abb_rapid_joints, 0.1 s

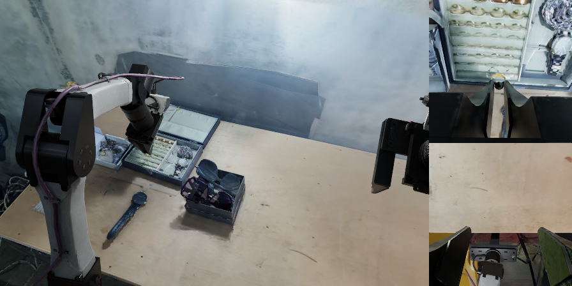R joints -11 85 109 -86 -6 -10, 278 -272 317, 48 2 -88, 2 -100 -1, 87. L joints 10 114 88 -47 2 9, 405 304 75, 30 2 -95, 2 -100 -1, 13. Camera -85 -79 717, 65 24 -72, 34 -94 0
T_ROB_R: MoveAbsJ [-11.2,85.4,109.5,-86.1,-6.4,-10.4], vmax, fine, tool0;
T_ROB_R: g_MoveTo 87.0;
T_ROB_L: MoveAbsJ [10.4,113.6,87.8,-46.8,2.4,9.3], vmax, fine, tool0;
T_ROB_L: g_MoveTo 12.5;

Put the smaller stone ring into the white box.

T_ROB_L: MoveAbsJ [19.2,113.9,92.7,-52.0,3.5,10.1], vmax, fine, tool0;
T_ROB_L: g_MoveTo 0.0;
